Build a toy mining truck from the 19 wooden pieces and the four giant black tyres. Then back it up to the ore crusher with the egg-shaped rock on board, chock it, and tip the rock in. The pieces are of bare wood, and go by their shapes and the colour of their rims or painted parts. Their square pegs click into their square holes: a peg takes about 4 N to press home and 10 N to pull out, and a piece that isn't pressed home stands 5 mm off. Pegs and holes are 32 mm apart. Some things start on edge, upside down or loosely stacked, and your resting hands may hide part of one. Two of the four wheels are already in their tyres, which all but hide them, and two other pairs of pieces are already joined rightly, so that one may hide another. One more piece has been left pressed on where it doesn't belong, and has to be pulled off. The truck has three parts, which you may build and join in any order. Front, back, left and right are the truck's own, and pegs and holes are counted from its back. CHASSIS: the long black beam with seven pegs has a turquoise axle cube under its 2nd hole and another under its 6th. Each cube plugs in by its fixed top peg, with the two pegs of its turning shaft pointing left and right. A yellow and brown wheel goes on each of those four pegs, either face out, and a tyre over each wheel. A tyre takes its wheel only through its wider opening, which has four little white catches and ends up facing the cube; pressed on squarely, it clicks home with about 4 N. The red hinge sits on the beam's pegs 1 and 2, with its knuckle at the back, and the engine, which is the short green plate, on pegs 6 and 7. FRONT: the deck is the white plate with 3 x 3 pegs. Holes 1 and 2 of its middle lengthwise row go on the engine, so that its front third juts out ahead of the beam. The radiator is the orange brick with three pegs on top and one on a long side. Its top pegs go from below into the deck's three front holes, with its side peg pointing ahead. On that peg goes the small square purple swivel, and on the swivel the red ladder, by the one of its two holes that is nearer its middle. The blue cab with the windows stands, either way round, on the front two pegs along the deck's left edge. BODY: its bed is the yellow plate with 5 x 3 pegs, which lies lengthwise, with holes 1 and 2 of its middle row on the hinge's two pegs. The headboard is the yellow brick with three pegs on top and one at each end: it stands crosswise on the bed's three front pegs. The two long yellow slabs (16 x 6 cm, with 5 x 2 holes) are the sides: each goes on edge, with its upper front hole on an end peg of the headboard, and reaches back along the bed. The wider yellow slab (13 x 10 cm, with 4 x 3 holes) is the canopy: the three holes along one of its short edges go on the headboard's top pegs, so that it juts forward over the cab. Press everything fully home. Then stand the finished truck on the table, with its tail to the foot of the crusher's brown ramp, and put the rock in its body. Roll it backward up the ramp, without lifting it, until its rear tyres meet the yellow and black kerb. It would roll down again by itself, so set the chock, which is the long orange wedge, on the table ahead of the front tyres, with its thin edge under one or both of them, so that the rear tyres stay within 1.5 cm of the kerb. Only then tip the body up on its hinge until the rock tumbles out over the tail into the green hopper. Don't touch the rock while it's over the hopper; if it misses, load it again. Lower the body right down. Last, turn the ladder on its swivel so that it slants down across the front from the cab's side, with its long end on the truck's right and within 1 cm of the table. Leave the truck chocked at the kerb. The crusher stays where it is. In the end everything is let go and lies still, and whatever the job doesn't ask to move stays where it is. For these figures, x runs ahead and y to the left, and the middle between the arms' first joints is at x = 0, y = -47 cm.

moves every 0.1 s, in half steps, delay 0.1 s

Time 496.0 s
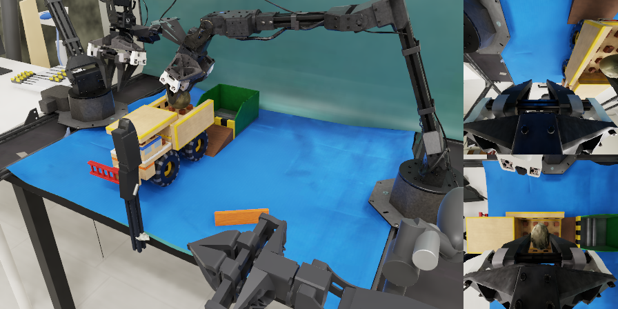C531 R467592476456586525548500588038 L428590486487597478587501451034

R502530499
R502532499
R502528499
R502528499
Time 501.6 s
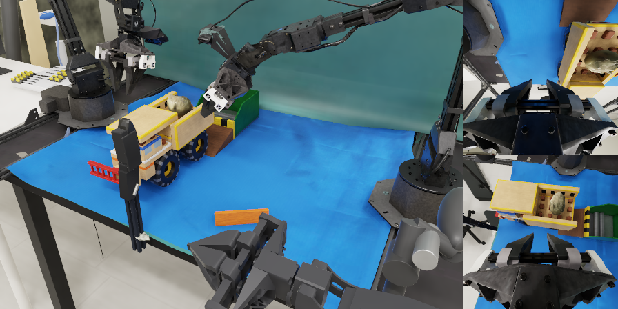C531 R489591451433571523532500595029 L436591482488598482587502450034

R530534455506488513500 L521494485503500495500
R535540450507486515500 L523494485
R541544442505484515500 L524492482503500497500
R532538455503488511500 L521492485
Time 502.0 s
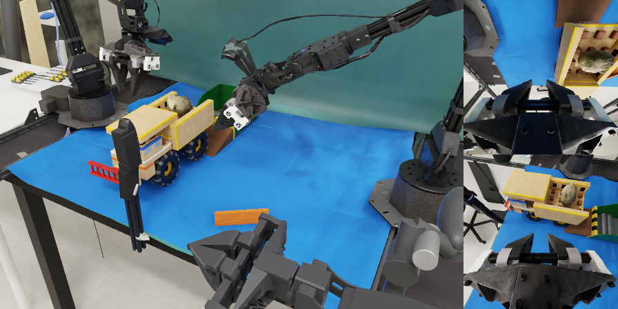C531 R495595443425564520524498597029 L439591480489598484587502450034

R533540457501488510500 L519492486
R538544451502486512500 L521492485501500496500
R542548444504482513500 L525494484
R532542455502484508500 L521492485
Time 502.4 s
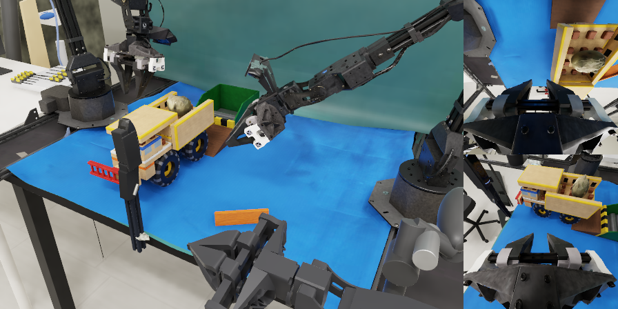C531 R501600434418556515517499599029 L442591478489598486587502450034

R532544455502486506500 L521492485501500496500
R539552451502484506500 L523492485503500495500
R543554443500482508500 L525492484503500495500
R535546456499486504500 L519490486
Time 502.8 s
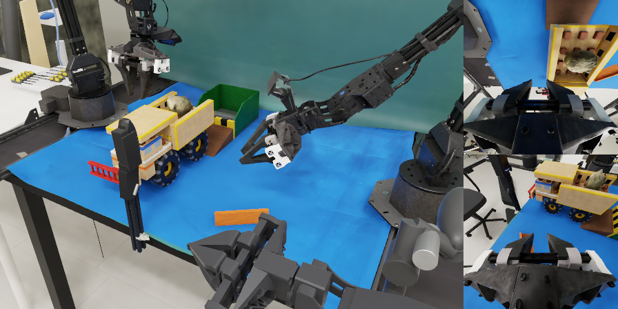C531 R507605425414550507507499600029 L445592476490599487587502450034

R535548458500488500500 L519492488501500496500
R536552460499486498500 L519490486
R534556461499486496500 L517492487501500496500
R532552467499488496500 L515490487
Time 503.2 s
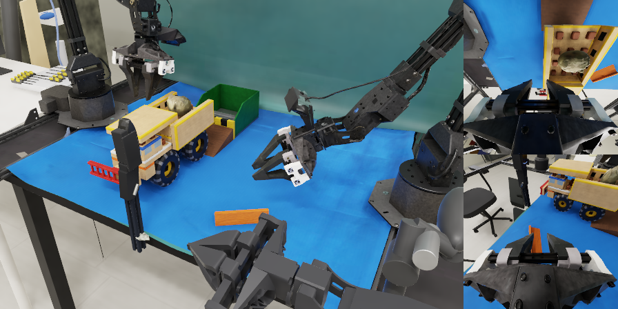C531 R513609418411546500499498600029 L448592474491599489586502450034

R527548471498492494500 L514490490
R521542479498494494500 L510490491501500496500
R520542484500494492500 L508490493
R518542490500496492500 L507490494
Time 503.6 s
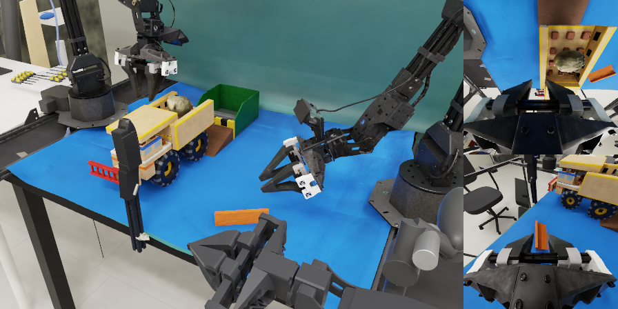C531 R516612414411544495494499600029 L450592474492599490586502450034

R516542491499496490500 L508490493
R516540491501496489500 L508490493
R516538491501496489500 L508490493
R517538489499496490500 L508490493
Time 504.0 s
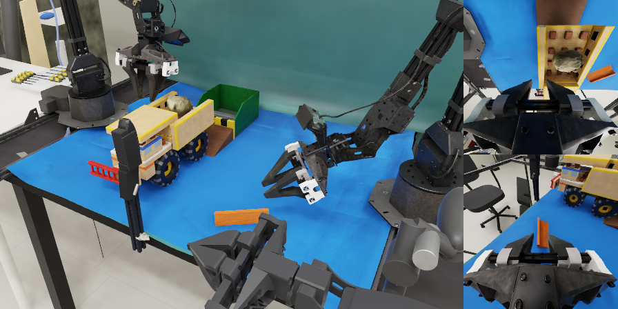C531 R517614412411545493492499600029 L450592473492599490586502450034

R515536493499498490500 L507490496
R513532496500500492500 L505490496
R510530499500500492500 L505490496
R510528499500500492500 L505490496
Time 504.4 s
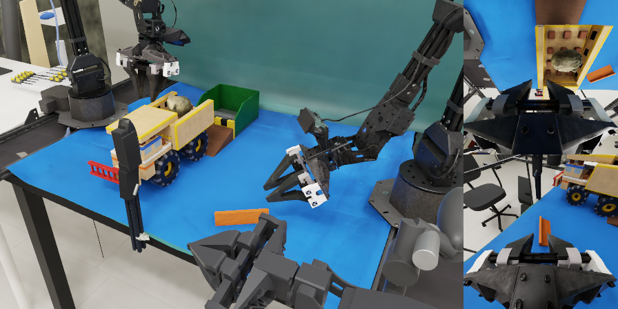C531 R517615411411545492491499600029 L451592473492599490586502450034

R511526501502500491500 L504490499
R511526501500500492500 L502492499
R509520502500500494500 L502492499
R504512501 L500494500
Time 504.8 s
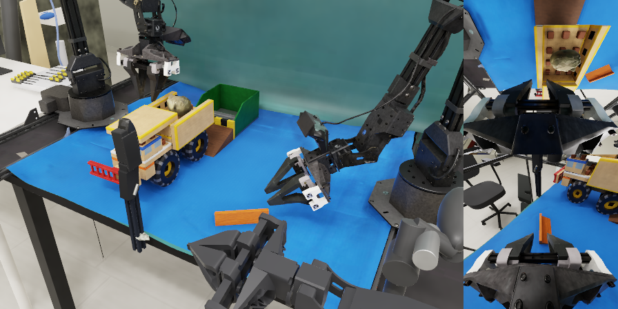C531 R518618411413548492490499600029 L451591472493599490586501449034

R502506501 L500494500
hold
hold
hold
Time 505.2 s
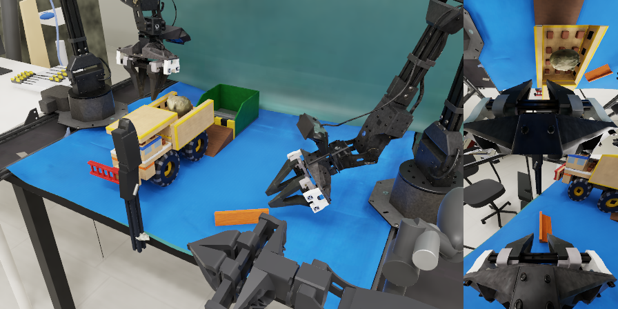C531 R519619411413549492490500600029 L451591472493599489586501450034

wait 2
R498508501 L499508498
R496514501 L499516498
R494522500 L498526499
R492524500501500498500 L494534500
R490516501 L492532502505500503500
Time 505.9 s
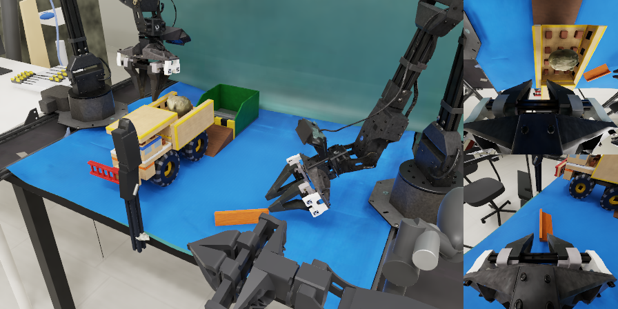C531 R519623411414550492491500600029 L452592472495599488587499450034

R489512499 L492532502506500505500
R485508500 L492530502
R485508500 L492532502
R485508500 L492532502
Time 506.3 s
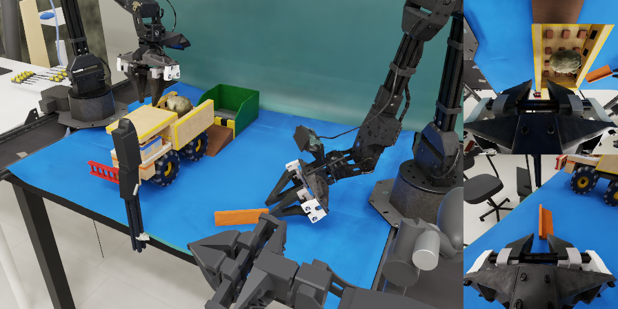C531 R518626411414551492491500600029 L452595471494599489587499450034

R487508500 L492530502
R487506500 L493530504
R489502499 L493524504
R489496499 L493520504
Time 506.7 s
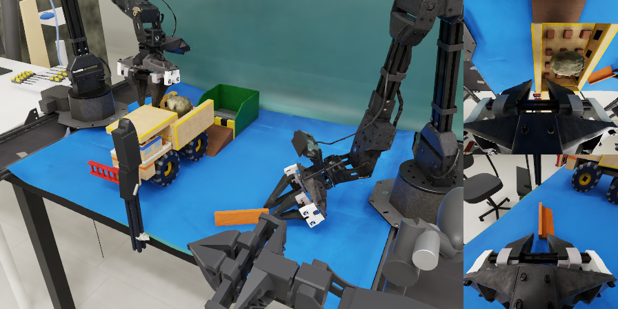C531 R518628411414551492491500600029 L452597471495599489587499450034

R489494499 L493516504
R489494499 L493516504
R491494498 L493514504
R491494498 L494512502
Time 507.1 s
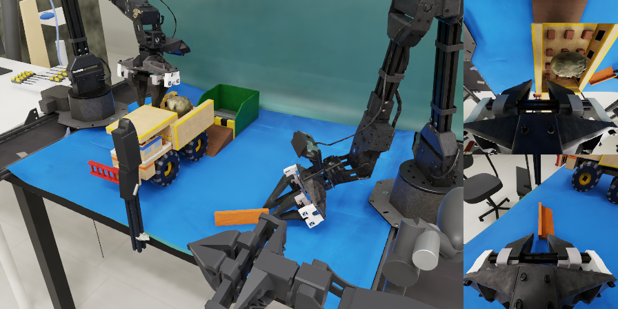C531 R517628411414551492491500600029 L451598472494599490587500450034

R494496500 L498506501
R496496499
R498496499
hold
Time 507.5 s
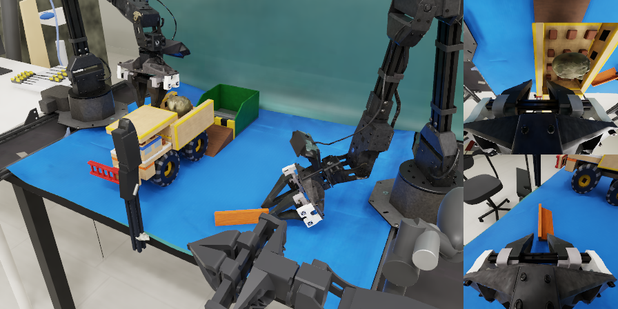C531 R517628411414550492491499600029 L451599472493599490587501450034

hold
R500498500500500500472 L500500500500500500466
R500498500500500500472 L500500500499500498466
R500498500500500500486 L500500500500500500481
R499500498499500498490 L498500501500500500486
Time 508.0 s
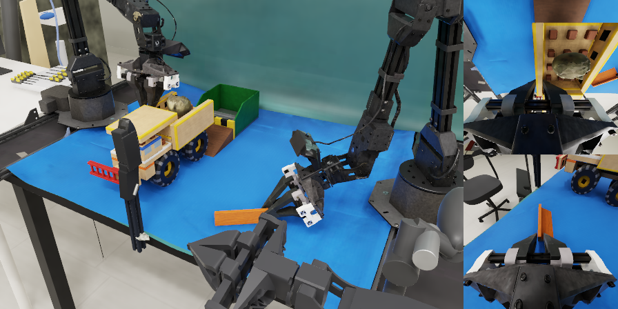C531 R517627411414550492491499600011 L451599472493599490587501450015

R500500500499500498490 L500500500500500500486
R500502500500500500490 L500500500500500500486
hold
hold
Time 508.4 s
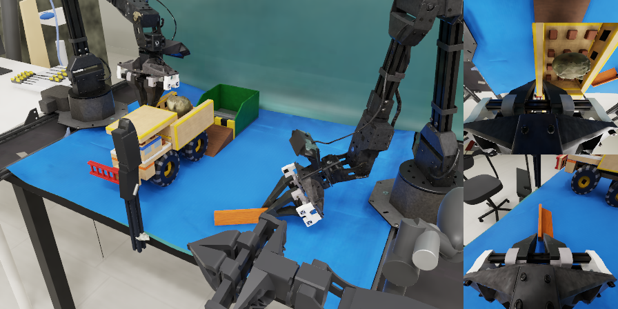C531 R516627411413549492491499600010 L451599472493599490587501450015

R502504501
R502504499
hold
R502504501
hold
L504498505
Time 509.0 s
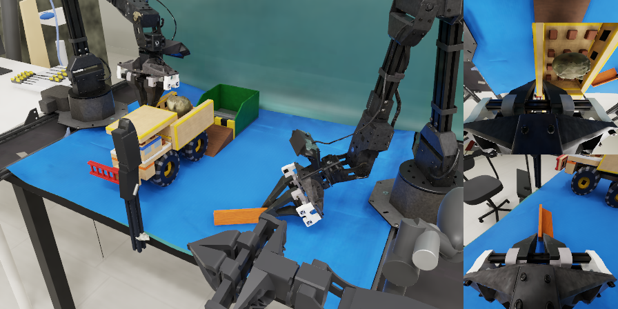C531 R516627411413549492490499600009 L451599472493599490587501450015

L508498512498498501490
L513498521
L517498530
L522498537502498499490
L522498537506498498490
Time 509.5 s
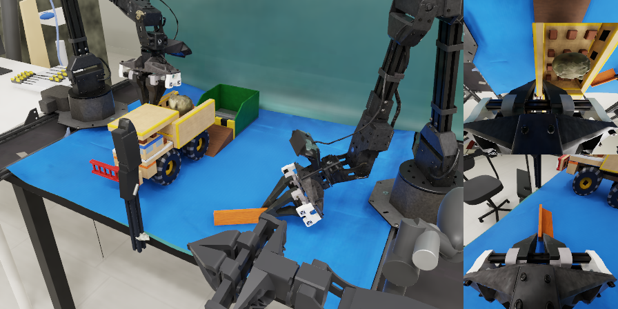C531 R516627411413549492490499600009 L452599474492599489587501450015

L521496535507498496490
L518494532509498495490
L518492532508498493490
L521492535510498493490
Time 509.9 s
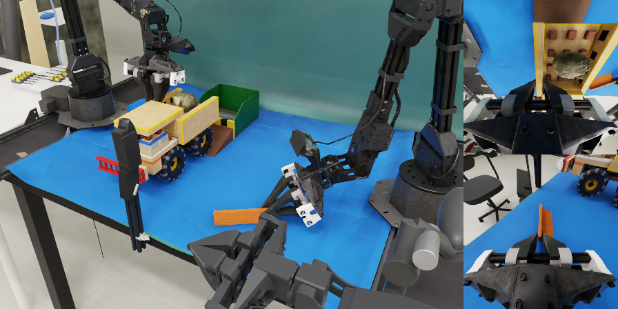C531 R516627411413549492490499600009 L454599478494600492587501450015

L522492537510498493490
L524492539511498495490
L524492537511496495490
L521492535511496495490
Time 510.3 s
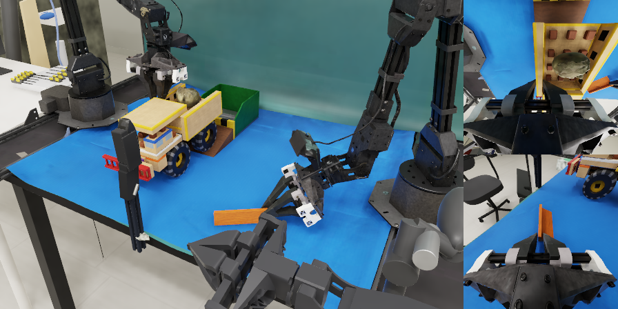C531 R516627411413549492490499600009 L456598482497600497587501450015

L520494532509498495490
L517494530509498495490
L520494532507496496490
L521494534509496495490
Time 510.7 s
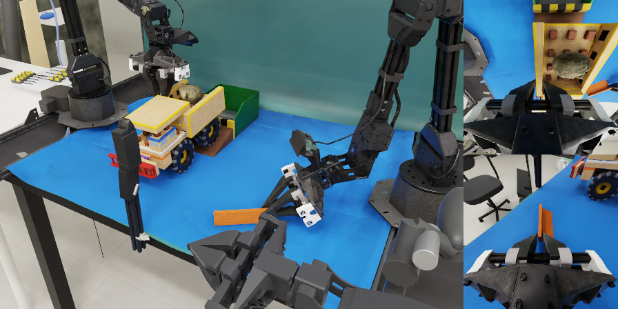C531 R516627411413549492490499600009 L457597484499600500586501450015

L516494526507496496490
L515496523506496498490
L511496517
L511496516
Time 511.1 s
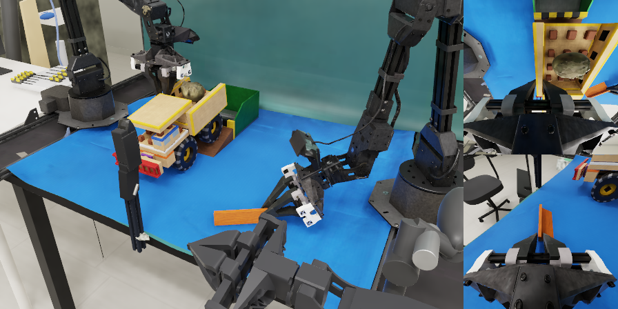C531 R516627411413549492490499600009 L458597486500600502587501450015

L510498514
L510498514
L508498512
L507500508
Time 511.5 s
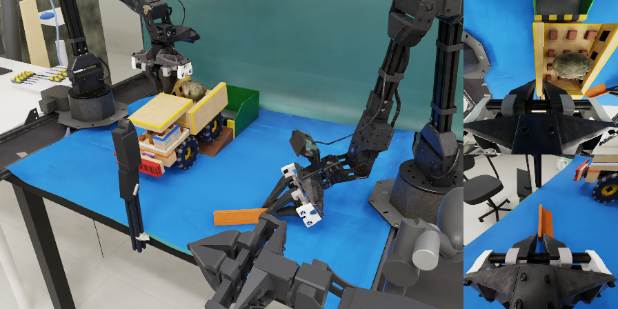C531 R516627411413549492490499600009 L459597487500600503587501451015

L504500505
hold
hold
hold
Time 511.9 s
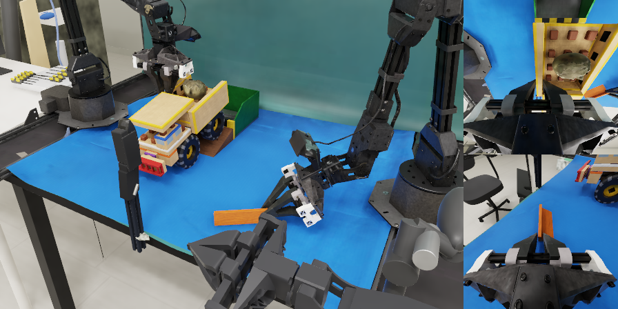C531 R516627411413550492490499600009 L459597488500600504587501451015

L503498503
L506498507501500498490
L505498509
L507498508503500497490
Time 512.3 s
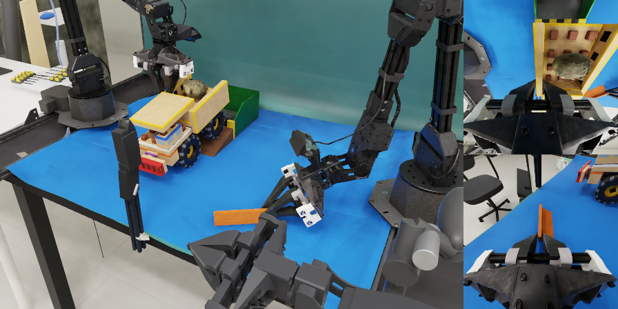C531 R516627411413550492490499600009 L460596488501600504587501451015

L505498509
L504498507
L504500505
hold
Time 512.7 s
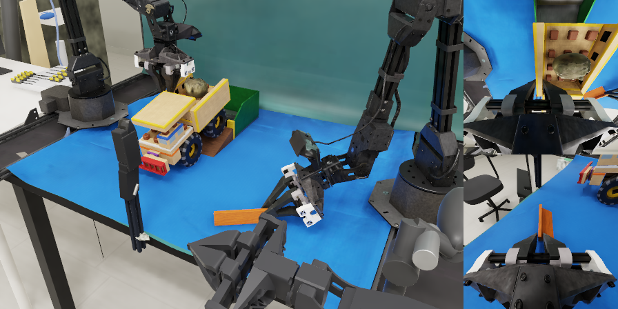C531 R516627411413550492490499600009 L460596489501600505587501451015

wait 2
R492478509500506500492
R484456522501512502492
R446462564501536504492
R412472602502556508493
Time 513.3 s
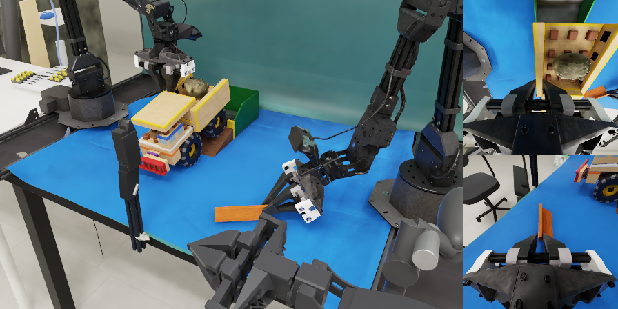C531 R514625416415552500499499600008 L460596489501600505587501451015

R391480625504570507493
R389486630504574505493
R411488600500558506493
R432486573498542509493
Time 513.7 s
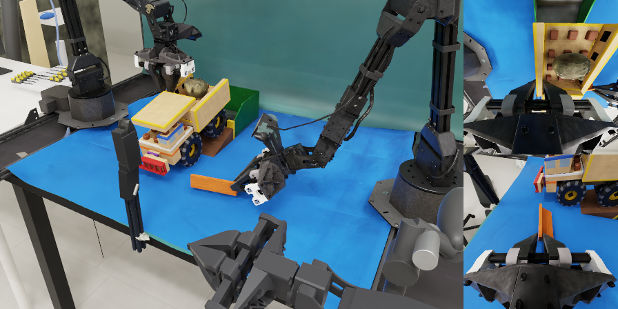C531 R498625437422551536539495592008 L460596489501600505587501451015

R458482540500524508493
R474480516502510508493
R482480503502502506493
R484480501504498505493
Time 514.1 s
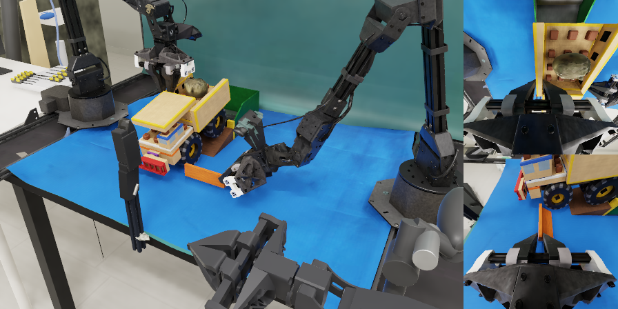C531 R495626442426551544549496587008 L460596489501600505587501451015

R483478499504498507493
R484478501502498508493
R487480500502498506493
R491486498
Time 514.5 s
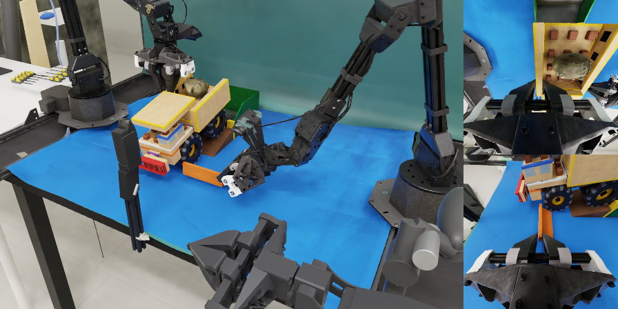C531 R493625442425550544548496587008 L460596489501600505587501451015

R496488499
R496490499
R498492499
R498494501
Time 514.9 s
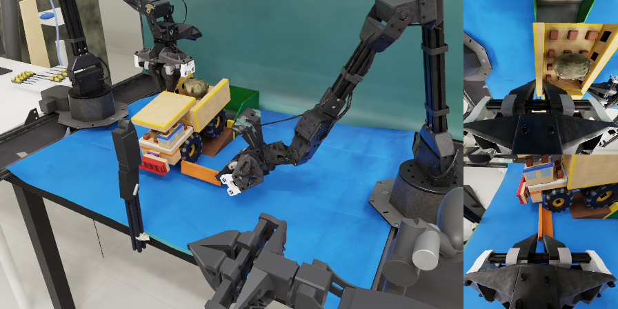C531 R493624442425549544548496588008 L460596489501600505587501451015

R498496501
hold
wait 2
R493512498
R486524496501500496493
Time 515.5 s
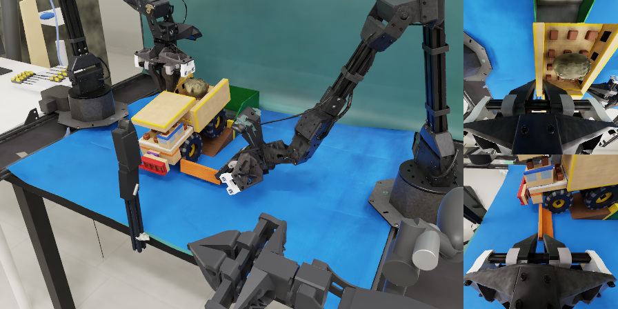C531 R492623441424548544548496588008 L460596489501600505587501451015

R467526508
R451522523
R443514538
R443506553 L504500499
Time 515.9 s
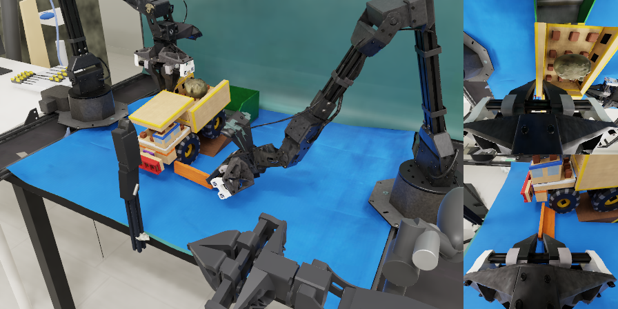C531 R485626440424551541545496589009 L460596490501600506586502450016

R458502556502506501492 L505502494
R466500562502508501492 L503506491
R470498566502510501492 L505506488
R471498569502510501492 L504508486
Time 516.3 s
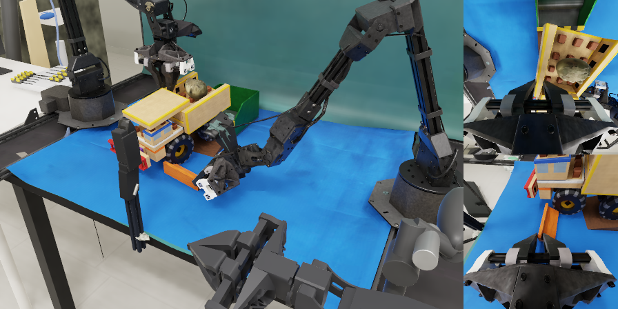C531 R478627441424552539543496590009 L460595492501600507586503450018

R478498571503512503492 L504508484
R481496570505512503491 L503508482
R490496570504512501491 L503510482495496497490
R493498573504512501491 L505510482495496497490
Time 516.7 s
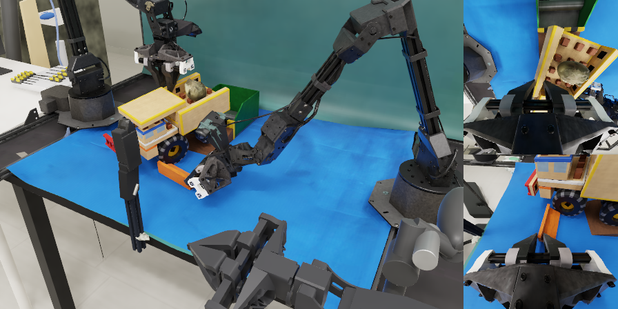C531 R474627441423552538542496591010 L460595492501600508586503449019

R494500577505514503491 L505510482495496497490
R495500581505514503491 L504510480495496497490
R501502579505514503491 L504510480493496498490
R506504582502514501491 L504510480496496499490
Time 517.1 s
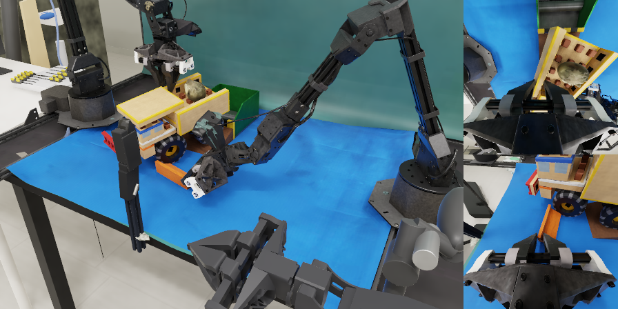C531 R473627442423551538541496591010 L460595492501600508586503449020

R508504581502516501491 L504510480496496499490
R509504579502516501491 L504510478493496498490
R509504579502516501491 L504510478493496498490
R509504579502516501491 L504512478496496499490
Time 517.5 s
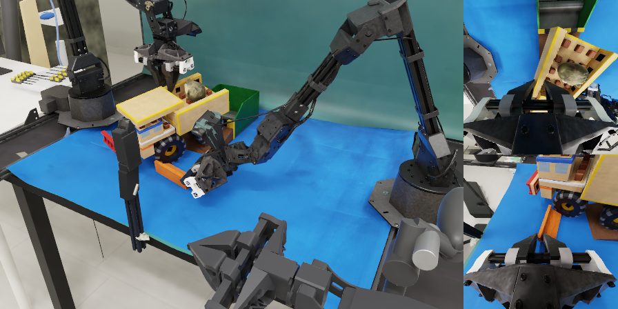C531 R473627442422551537541496591010 L460595493501600508586503449020

R509502579502516501491 L504512478496496499490
R509502579502516501491 L504510478493496498490
R508502577502516501491 L504510478493496498490
R509502579502516501491 L504512478496496499490
R509502579502516501491 L504512478496496499490
R509502579502518501491 L504510478493496498490
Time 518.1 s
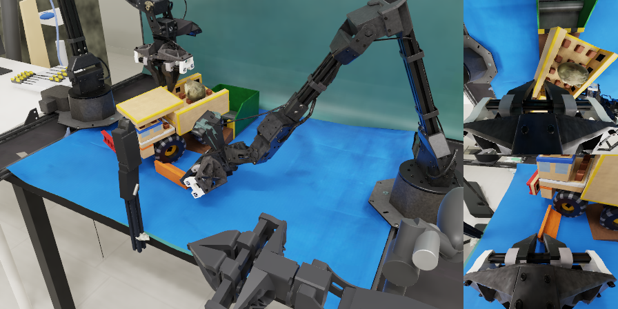C531 R472627442422551537541496591010 L460595493501600508586503449020

R509502579502518501491 L504510478493496498490
R511504578502516501491 L504512478494496500490
R511504578502516501491 L504512478494496500490
R500500500500500500491 L504510478493496498490
L504510478493496498490
R500500506 L504512478496496499490
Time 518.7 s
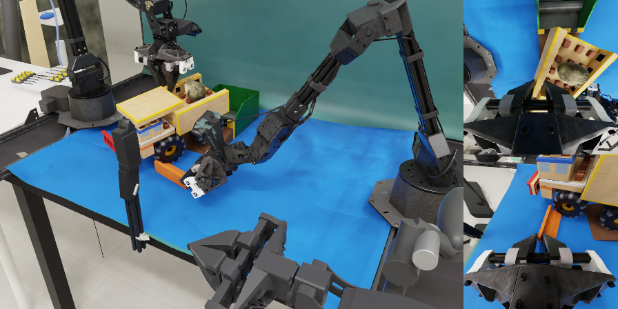C531 R472627442422551537541496591010 L460595493501600508586503449020

R500500506 L504512478496496499490
R500500506 L504512478494496500490
R506500505 L503512476494496500490
R511500501 L504512478496496499490
R522500498500504500490 L504512478496496499490
R530500495 L503510476493496498490
R533500490 L503510476493496498490
R531500486500502500493 L502510479
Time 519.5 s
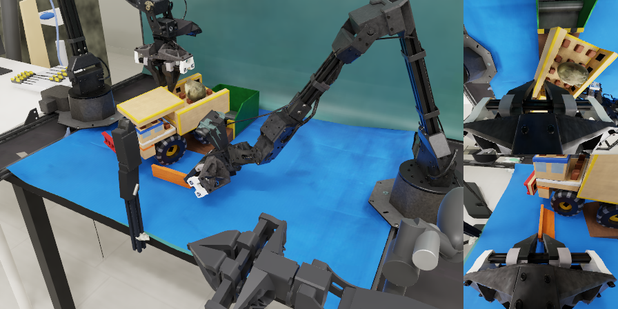C531 R476627443423550539543495590008 L461595492502600507587502450020

R533502484500502500494 L501510481
R532500480500502500493 L499510482
R534502481 L498510480
R534500481498504501494 L500508479
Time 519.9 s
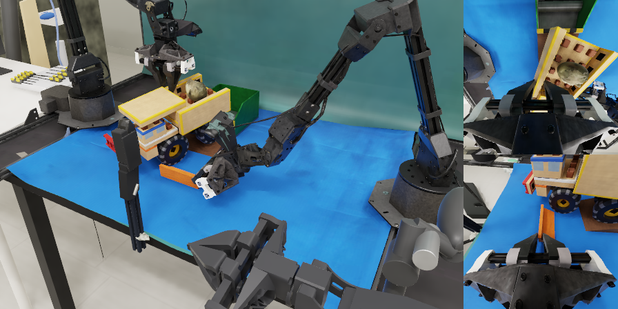C531 R481626441423550541544495590007 L461595492502600507587502450020

R544500479 L499510482
R548500477500504500493 L499510482
R539502482 L501508481
R535502483500502500494 L501508481
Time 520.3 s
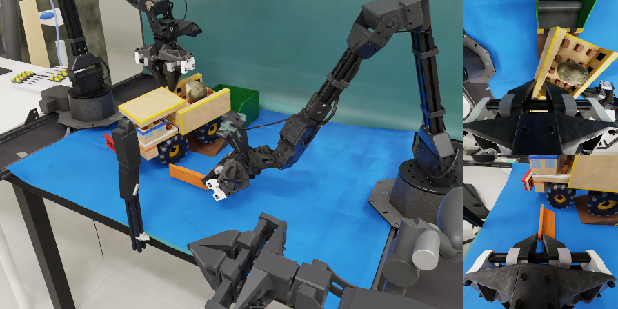C531 R486625439424549543546495589007 L461595492502600507587502450020

R534504488 L499510482
R531504486500502500494 L499510482
R528504488 L499508482
R528506488499502498494 L499508482
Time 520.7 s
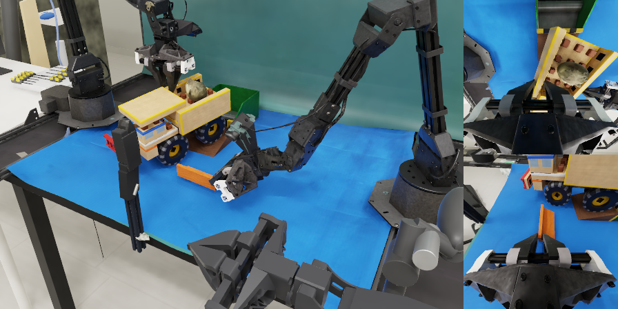C531 R490625438424548544547495588007 L461595492502600507587502450020

R520504490 L499510482
R522506489 L499510482
R522506489499502498493 L499510482
R524506489 L499510482
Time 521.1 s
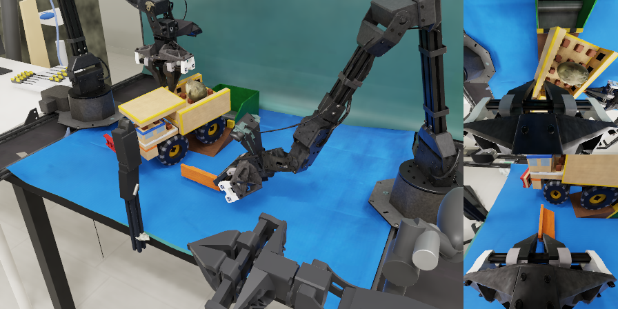C531 R492625437425548545549495587008 L461595492502600507587502450020

R518506490 L499510482
R515508493 L499510482
R511508495 L499510482
R511508495 L499510482
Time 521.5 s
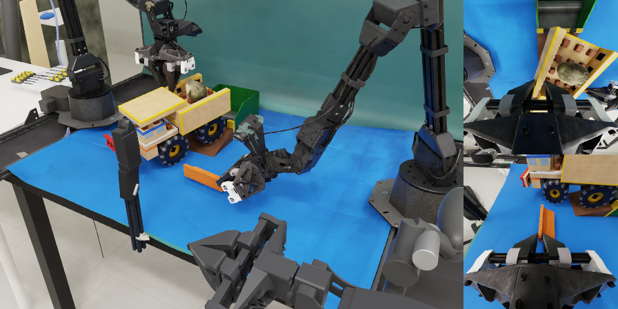C531 R494625437425548545549495587008 L461595492502600507587502450020

R507504496 L499510482
R503502497 L499510482
L499510482
L499510482
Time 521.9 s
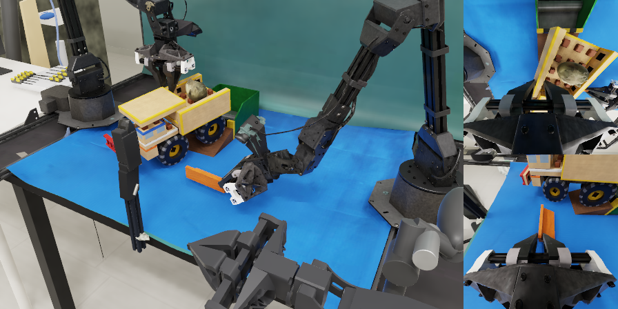C531 R495625436425549545549495587008 L461595492503600506587501451020

L499510482
L499510482
L499510482
L499510482
L499510482
L499510482
L492510481496498499490
L486510481495496497490
L480512481495492497490
L475512480493490498490
L471512481493490498490
L469510480493488498490
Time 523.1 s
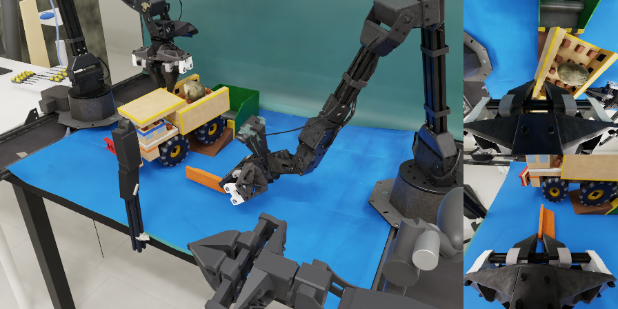C531 R495625436425549545549495587008 L459596491506600504590496456020

L465510479494488500490
L465510479494488502490
L465508479494490502490
L465508481494490502490
